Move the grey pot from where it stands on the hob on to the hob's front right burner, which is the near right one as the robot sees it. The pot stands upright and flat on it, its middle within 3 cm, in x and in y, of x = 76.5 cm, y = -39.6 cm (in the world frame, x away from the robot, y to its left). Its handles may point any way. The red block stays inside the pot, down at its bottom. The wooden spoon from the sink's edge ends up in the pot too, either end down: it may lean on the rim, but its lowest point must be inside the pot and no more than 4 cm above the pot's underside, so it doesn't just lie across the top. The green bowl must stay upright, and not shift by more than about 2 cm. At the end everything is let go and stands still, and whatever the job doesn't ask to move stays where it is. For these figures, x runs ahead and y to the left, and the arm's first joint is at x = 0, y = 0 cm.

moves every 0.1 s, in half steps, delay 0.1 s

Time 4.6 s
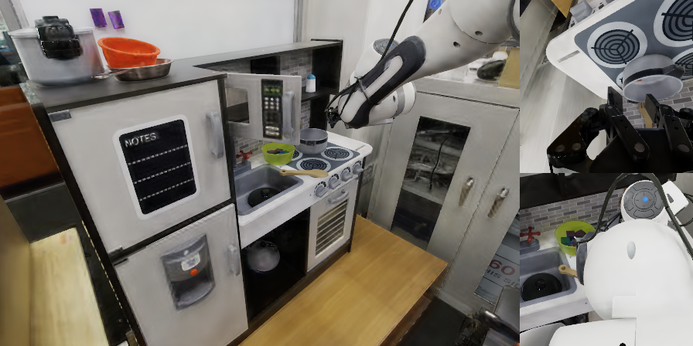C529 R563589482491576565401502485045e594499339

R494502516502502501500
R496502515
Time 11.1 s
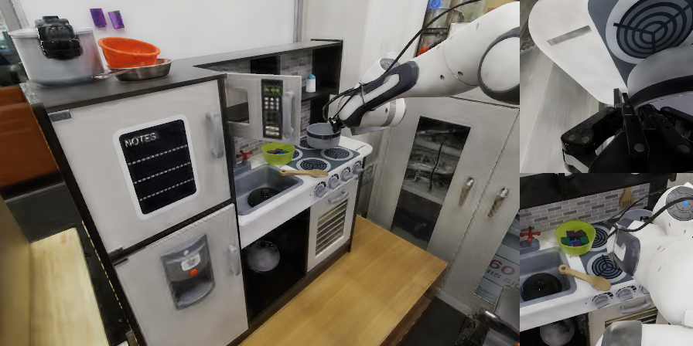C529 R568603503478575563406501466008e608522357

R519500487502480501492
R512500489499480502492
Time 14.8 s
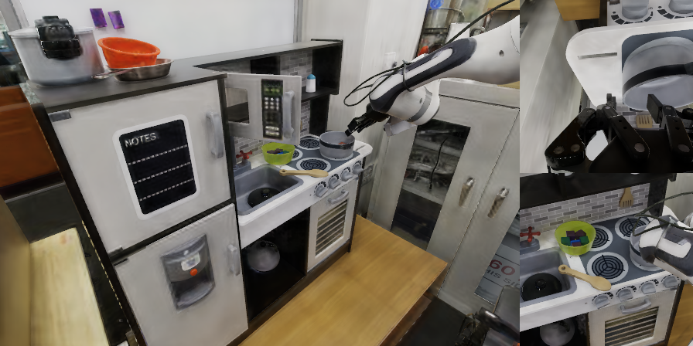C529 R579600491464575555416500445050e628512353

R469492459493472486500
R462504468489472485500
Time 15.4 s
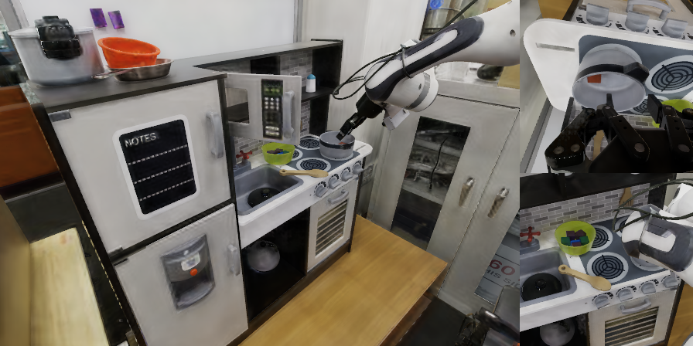C529 R566598478461583539434505425050e626505349

R463502472495482491500
R461498475495482491500
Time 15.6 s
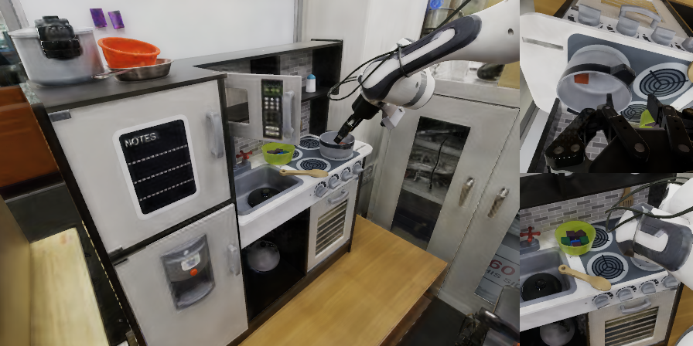C529 R561599474462586534441505419050e624505348

R463506466493476486500
R462502474494482492500
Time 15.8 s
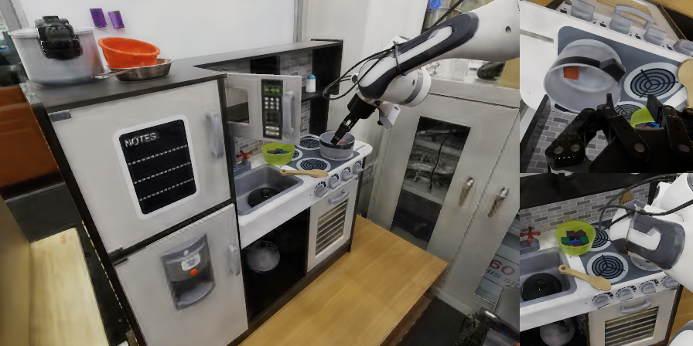C529 R558599470463588529448506415050e623504348

R460498477495484491500
R463506466493478486500
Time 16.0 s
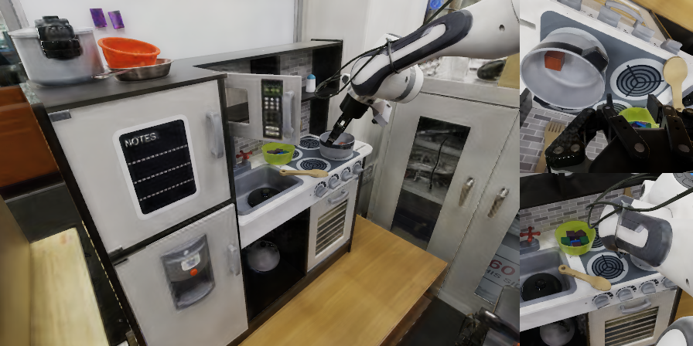C529 R553599467464590524454506411050e620504348

R464502475495482491500
R461500478495482491500
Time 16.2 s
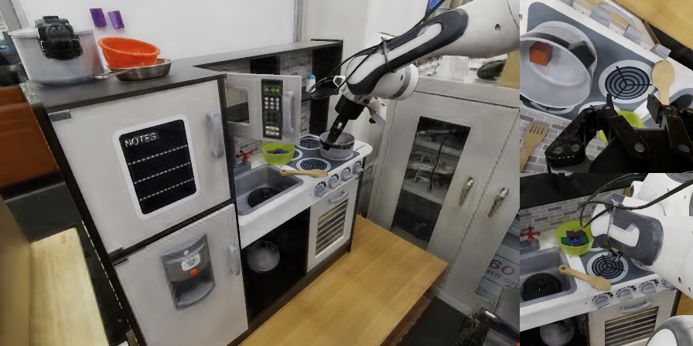C529 R548599463466592519462505408050e619504348

R469506472493478486500
R462504476493482489500
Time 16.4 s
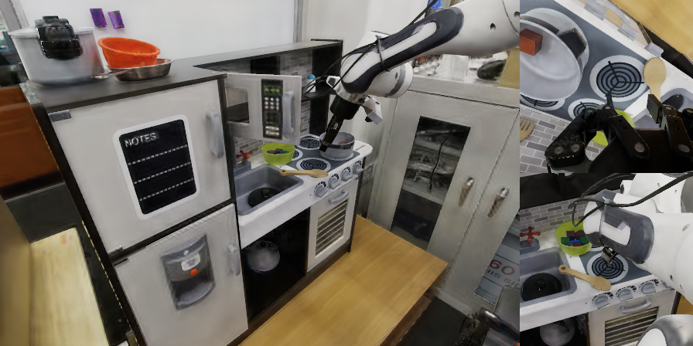C529 R545600460468594515469504405050e616504348

R464500480496486492500
R480506483496486492500
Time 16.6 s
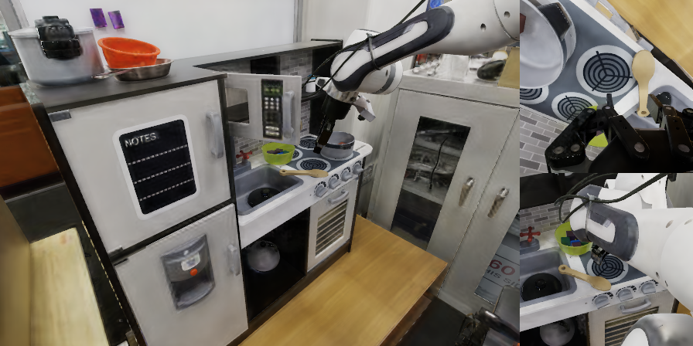C529 R540600457470595510476503403050e614505349

R476504482496486492500
R475500487497490495500
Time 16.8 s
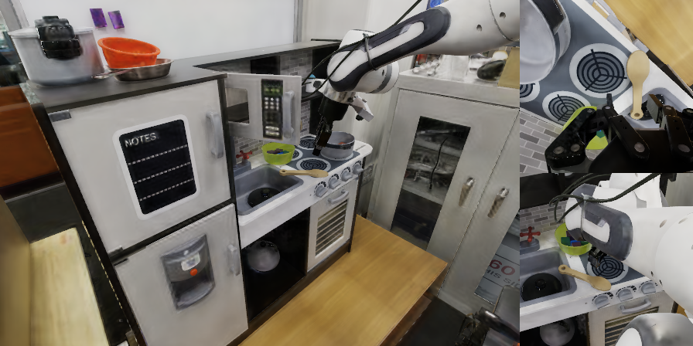C529 R538600454472596507482502402050e612506349

R490502497498494496500
R496504499498494496500
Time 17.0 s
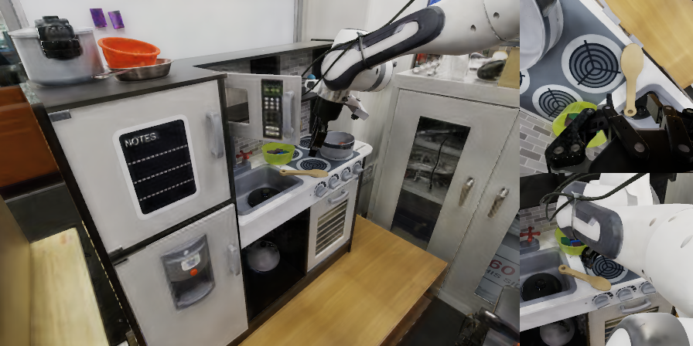C529 R536600453474596505485501401050e610506349

R493504496498494496500
R487500494498496496500
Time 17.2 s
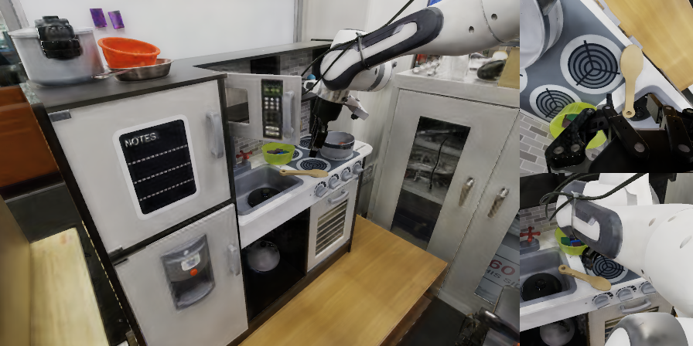C529 R535600452475597504488501401050e610507349

R490500497500496497500
R491502498500496497500
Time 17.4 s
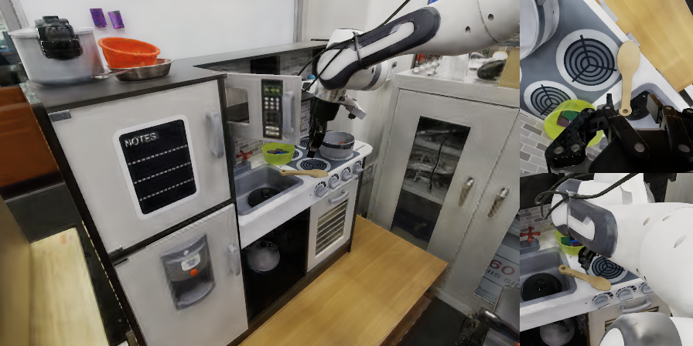C529 R534600451476597503490500401050e609507349

R490504497498494496500
R491502498
